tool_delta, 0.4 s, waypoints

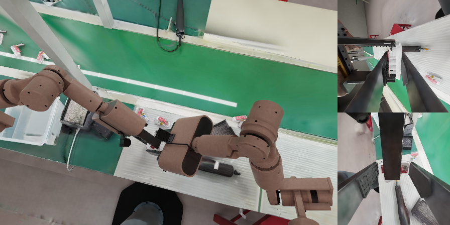R -38 655 109, -58 80 16, 41 11 91, 56. L -45 665 108, 70 59 -40, -58 80 16, 18. Camera 881, 0 96 30, 100 0 0

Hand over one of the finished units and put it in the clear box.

R500500479500500500508 L501496485500500500487
